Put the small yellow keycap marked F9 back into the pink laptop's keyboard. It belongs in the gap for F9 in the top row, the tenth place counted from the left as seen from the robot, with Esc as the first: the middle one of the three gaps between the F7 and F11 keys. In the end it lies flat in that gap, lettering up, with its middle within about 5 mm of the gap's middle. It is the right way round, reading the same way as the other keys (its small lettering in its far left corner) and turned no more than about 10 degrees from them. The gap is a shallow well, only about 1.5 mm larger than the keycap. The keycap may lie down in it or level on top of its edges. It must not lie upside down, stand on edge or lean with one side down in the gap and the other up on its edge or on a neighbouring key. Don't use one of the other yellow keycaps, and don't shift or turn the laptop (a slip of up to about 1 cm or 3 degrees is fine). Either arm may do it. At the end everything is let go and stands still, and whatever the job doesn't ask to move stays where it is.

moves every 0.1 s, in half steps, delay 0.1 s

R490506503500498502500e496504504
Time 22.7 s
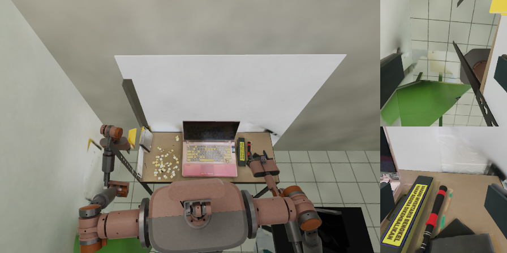C560 R599804382490536593599501510079e625781234 L392803381500600500600500507078e390784321

R461520511497496508500e486518519 L504498502
R416538520493492515500e473534538 L504498502
R367548530490486519500e461548557
R319550534488478523500e450558578
R275542531488468523500e438562596
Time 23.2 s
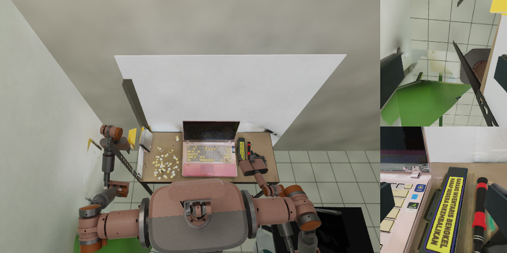C560 R572814387475541588597515520079e618788245 L392803381500600500600500507078e390784321

R238528522488460521500e431558611
R213512506489454517500e426552627
R202496485493448510500e425542639
R210486463498444500500e425528645
R234484443503442492500e425514645
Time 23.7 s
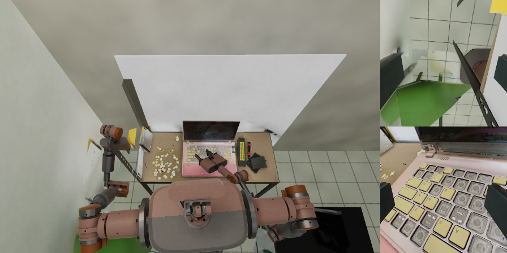C560 R499818384436544563577529557079e600799275 L392803381500600500600500507078e390784321

R267488430507444485500e429498639
R307500427512448479500e433486633
R351510434516454475500e443478620
R392520447516462473500e450472602
R425522462516472475500e457472583
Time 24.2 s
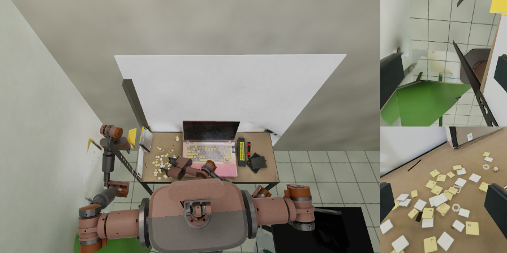C560 R455819367423553537550513586079e585799304 L392803381500600500600500507078e390784321

R454520478514482481500e471476560
R477514492509490489500e483486535
R494506504504496496500e495494516
R502502506
R502502506
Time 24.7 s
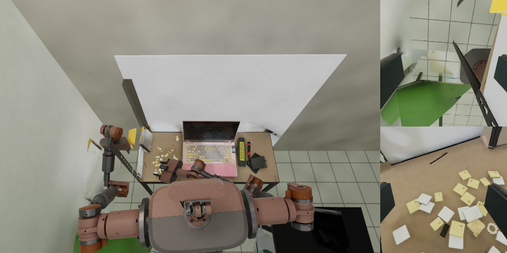C560 R445822362425559531539501592079e579794316 L392803381500600500600500507078e390784321

R502502506
R502500506
R502500506
R502500506
R502500506
R502502506
R500502504
hold
hold
hold
R502500504
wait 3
R490506503502512502460
R481510507504524506460
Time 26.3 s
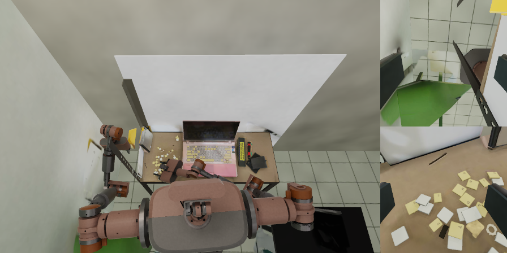C560 R445822363426558533541500591068e578795315 L392803381500600500600500507078e390784321

R484508499502516504460
R488508497502516504477
R490508503504520506494
R490510497504518504500
R492510497504514504500
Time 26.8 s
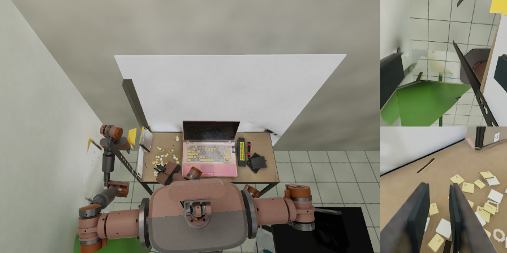C560 R442824365431554548557500582017e572796302 L392803381500600500600500507078e390784321

R492510499504512504500e485498481
R494512500502512502500e485496487
R496508500504510500500
R498504498
hold
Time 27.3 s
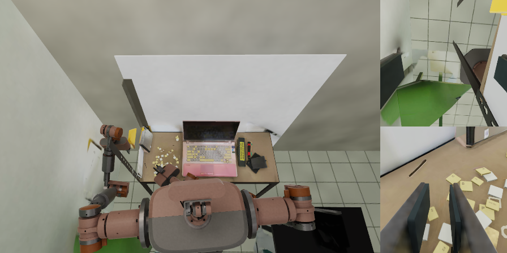C560 R441827365435550558566500575017e567795296 L392803381500600500600500507078e390784321

hold
hold
hold
R496504496500498500489
R493508491500498500489
R494512494
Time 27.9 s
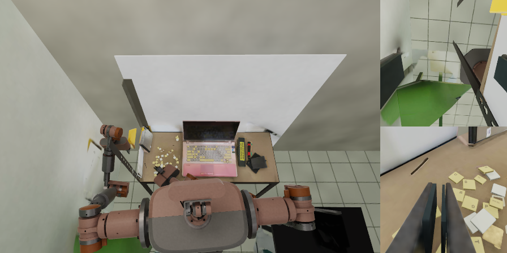C560 R440828363435551557566500575001e567795296 L392803381500600500600500507078e390784321

R498514498
R500512500
R500510500
R496506504500490500500
R494504506498480500500
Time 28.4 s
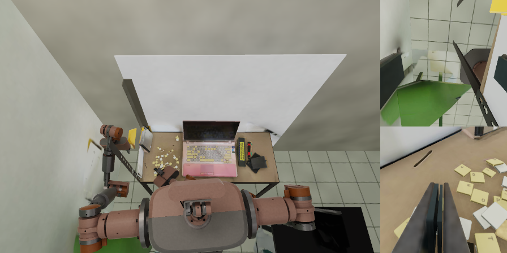C560 R439830363434550556564500577001e568795298 L392803381500600500600500507078e390784321

R495502508498472500500
R495500510500466500500
R495500508500462500500
R495500508502462500500e534468605
R495502508500462500500e525458596
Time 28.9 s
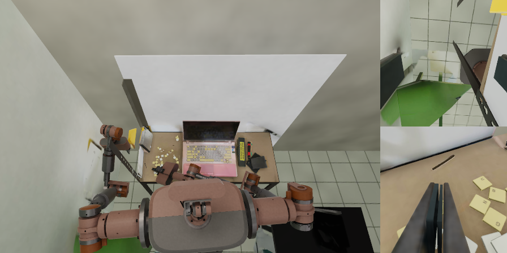C560 R436830363419550530534499594001e577791324 L392803381500600500600500507078e390784321

R496502506498464500500
R497502508498464500500
R496502506496466500500e484484519
R494500504494466500500e471486510
R492500499494466500500
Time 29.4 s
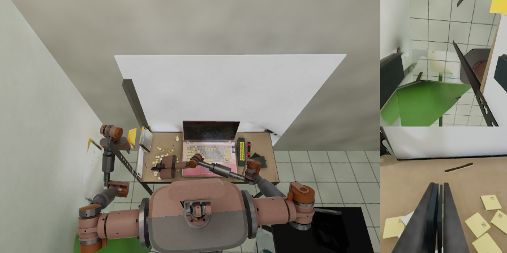C560 R435830363413550502502498600001e578784337 L392803381500600500600500507078e390784321

R492500497494466500500
R492500497496464500500
R496500502496480500500e452484492
R498500504e479500486
R498490500
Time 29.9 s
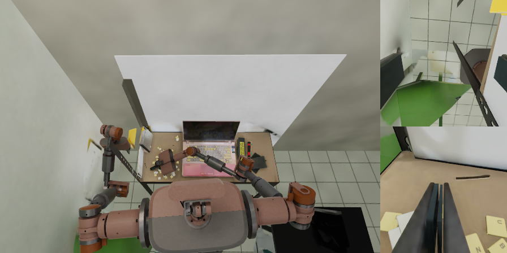C560 R434830363416550479475500597001e567779338 L392803381500600500600500507078e390784321

R500486500
R500480500500500500525
R500476500500500500525e497508488
R500484500502500500506e493508483
R498494502
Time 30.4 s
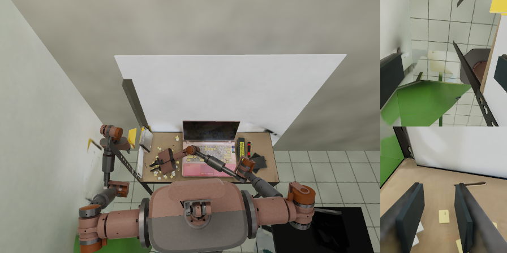C560 R434826363416550479476500597026e567779337 L392803381500600500600500507078e390784321

hold
hold
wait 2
R502504502500500494495
R504508504501502488495
R504510504503502486500
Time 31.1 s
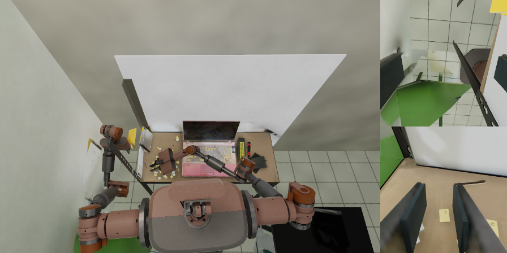C560 R434828363418554480477502597022e566779337 L392803381500600500600500507078e390784321

R502508504505502488500e488498495
R500504502504500494500e489502489
hold
hold
hold
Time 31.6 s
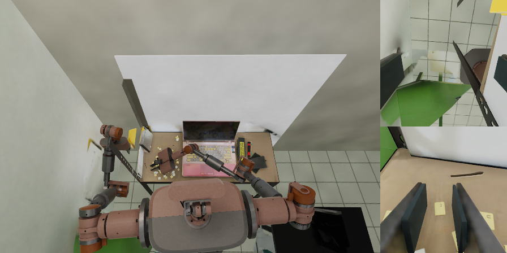C560 R435828364421559482478500597022e565778337 L392803381500600500600500507078e390784321

hold
R502506500
R502514500
R500514500
R500510500
R500506502
R500504500
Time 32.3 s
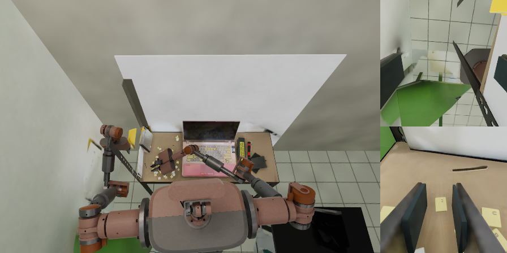C560 R435831364421558482478501598022e564779337 L392803381500600500600500507078e390784321

R500504500500500500495
R500502500500500500495
R502502500500500498495
R502502500500500500495
R500500500500500500495
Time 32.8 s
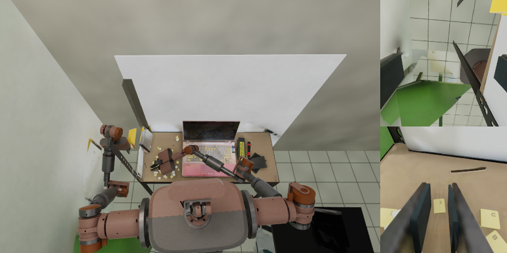C560 R434831364421558482478500597013e565778337 L392803381500600500600500507078e390784321

R500500500500500500495
R500500500500500500495
R500500500500500500495
R500500500500500500495
R500500500500500500495
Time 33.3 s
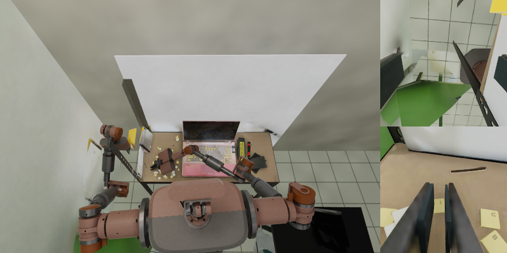C560 R434831364421558482478500597009e565778337 L392803381500600500600500507078e390784321

R500492500500500500509
R500486500
R500470500
R502458502
R500450502e504498504
R500448502e502498502
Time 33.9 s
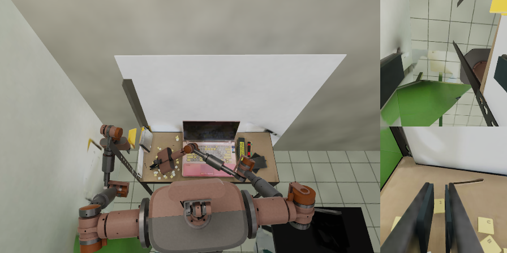C560 R434824363421558481477501597009e566778339 L392803381500600500600500507078e390784321

R500466502
R500490502
hold
hold
hold
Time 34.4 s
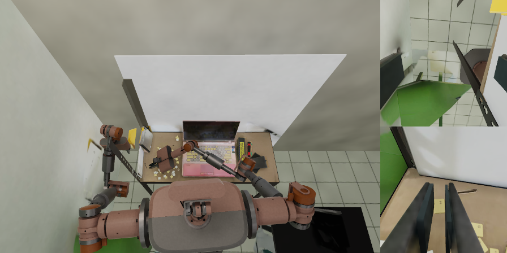C560 R434819363421558481477500597009e568778339 L392803381500600500600500507078e390784321

hold
R510500505e510504501
R535504515498504502500e536518499
R572510528498510506500e573536492
R609514537498514506500e606548482
R641520539498516506500e631552470
R666520531500518504500e652548456
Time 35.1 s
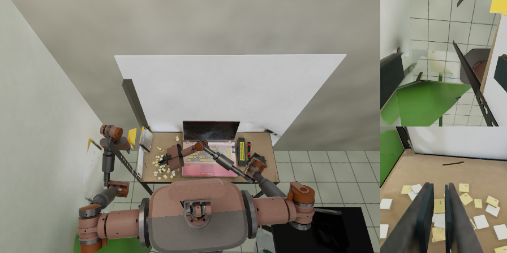C560 R452820370418555486484501599009e584785336 L392803381500600500600500507078e390784321

R683520518502518502500e665540443
R688514503506514498500e666526433
R682508486508512495500e658510426
R665504473508510495500e644496425
R639500467507508492500e622486433
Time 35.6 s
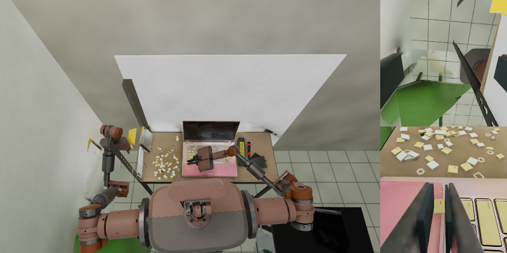C560 R501824370417556501498496600009e624792321 L392803381500600500600500507078e390784321

R603498468505504492500e590484449
R560498481504502496500e553488468
R523500492e521494486
R506498498
hold
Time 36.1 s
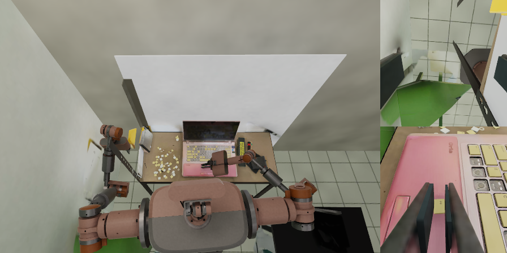C560 R515823366419559504500493600009e640789312 L392803381500600500600500507078e390784321

hold
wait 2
R498508500
R498516500
R500516500
R500514500
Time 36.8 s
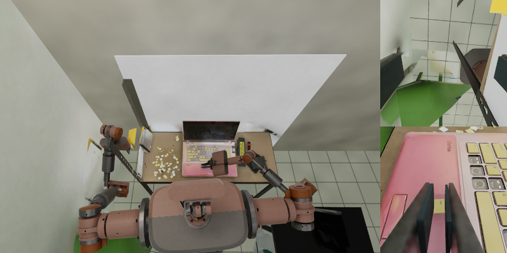C560 R516825366419558505501493600009e640790311 L392803381500600500600500507078e390784321

R500510500
R500508500
R500504500500498500515
R498502500500498500515
hold
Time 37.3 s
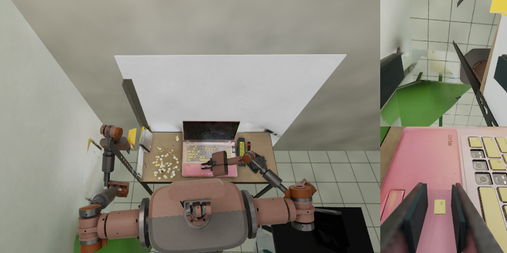C560 R515827366419558504500494600024e639790310 L392803381500600500600500507078e390784321

hold
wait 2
R500494500500516500500
R500488500498530500500
R500488498500534500500
R502492500500536500500
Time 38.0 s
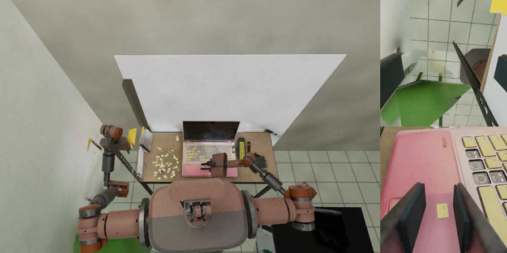C560 R515826366421559515515495599024e639791306 L392803381500600500600500507078e390784321

R500492500500536500500
R498492500500536502500
R500492500500536502500
R500494498500538500500
R498494500500538500500
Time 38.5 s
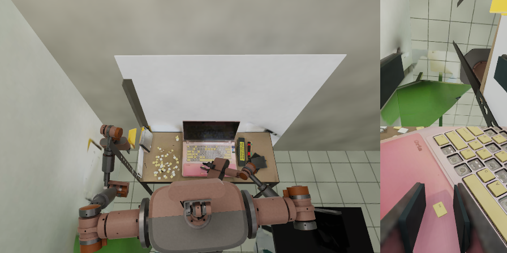C560 R516824367430559541548496588024e632796288 L392803381500600500600500507078e390784321

R498494498498536500500
R500494500498536500500
R498494500498538500500
R498496498496538502500
R498496498496538502500
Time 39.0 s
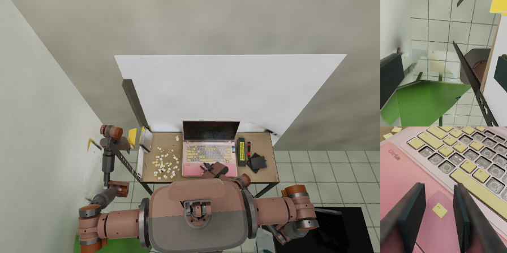C560 R516823368449560561575497566024e610798265 L392803381500600500600500507078e390784321

R500498500496538500500
R498498498496538500500
R498500498496538502500
R498500498496538500500e421468464
R498502498496538500500e431474481
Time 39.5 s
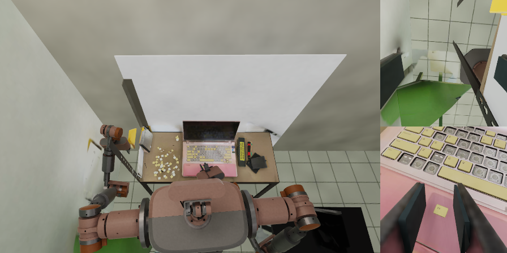C560 R517823368477563574595501530024e581790246 L392803381500600500600500507078e390784321

R498500500498534498500
R498504500498534498500
R498510498496534500500e484518545
R496504500498518498500e505522540
R496496504
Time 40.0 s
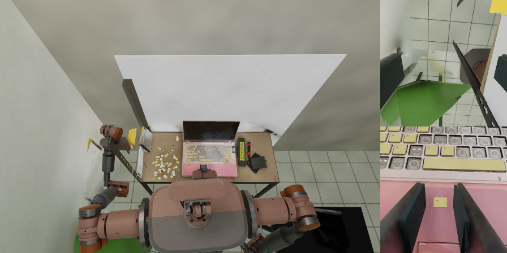C560 R517825368499565576600501501024e570787247 L392803381500600500600500507078e390784321

hold
hold
hold
R504506502
R504512502
R504512502e538528533
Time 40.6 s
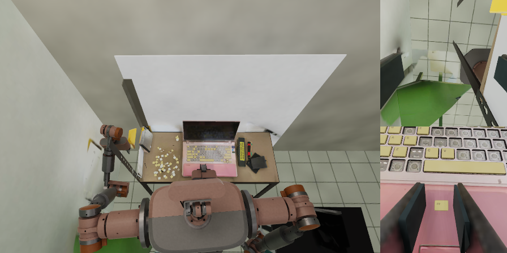C560 R517826368499565576600500501024e571789250 L392803381500600500600500507078e390784321

R502510502e547534546
R500504504
R500504502
R500504500502498500495e522514522
R500502500502498500495e520514522
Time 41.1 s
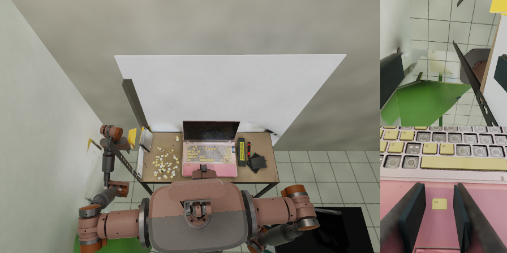C560 R517827368498564577600501501020e577793255 L392803381500600500600500507078e390784321

R500502500500498498495
R500502500498500500495
R502502500500500500495
R502502500500502498495
R502502500500502498495
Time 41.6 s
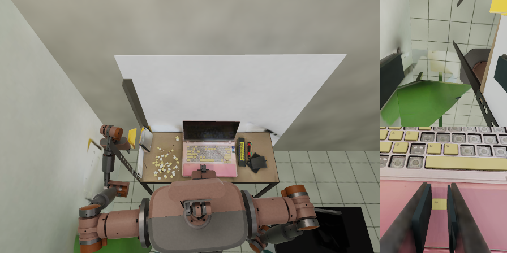C560 R516827368498564577600501502012e579794257 L392803381500600500600500507078e390784321

R502502500500500500495
R502502500498500500495
R502502500498500500495
R502494498500500500509
R502486500
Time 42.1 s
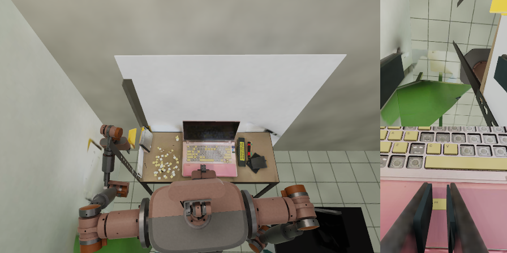C560 R516827368498565576600501502012e579794258 L392803381500600500600500507078e390784321

R502474500e515514535
R500464500e519518546
R498476504
R500492502
hold
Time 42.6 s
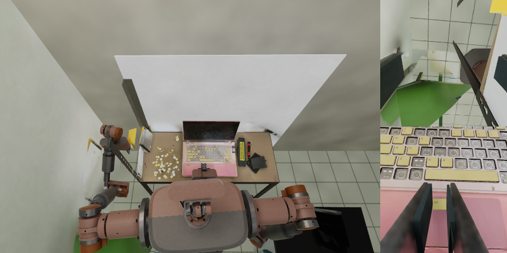C560 R517821368499564576600500502012e581797263 L392803381500600500600500507078e390784321

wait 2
R506506521e497502512
R526512572498500496500e497508542
R552514626e494512576
R566504656e497512592
R567494648502504504500e497508588
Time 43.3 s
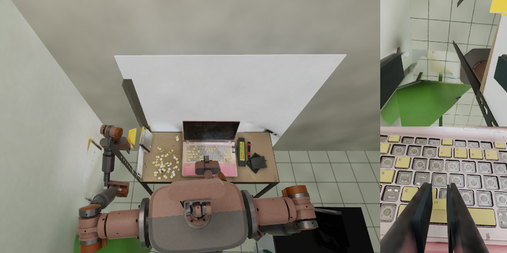C560 R525824389499565576600498503012e580798273 L392803381500600500600500507078e390784321

R548488602502506506500e497502562
R523492544e498500528
R505498510
hold
hold
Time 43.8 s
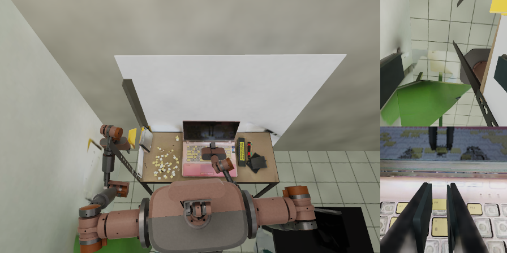C560 R532822403499565576600501500012e581799284 L392803381500600500600500507078e390784321

hold
R500502498
R500506498
R500508498e532508527
R500510498e539508535
R502504502
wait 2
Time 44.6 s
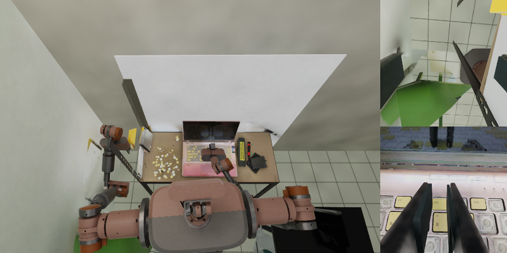C560 R532824402499565576600500501012e586800288 L392803381500600500600500507078e390784321

hold
R500500502
R502500504
Re515502517
Re515502517
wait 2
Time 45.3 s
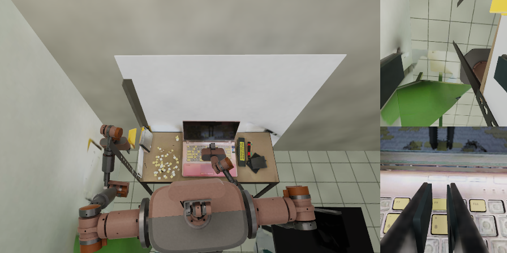C560 R532824403499565576600500501012e587800289 L392803381500600500600500507078e390784321

hold
hold
R500500500500500500514
R500500500500500500506
hold
hold
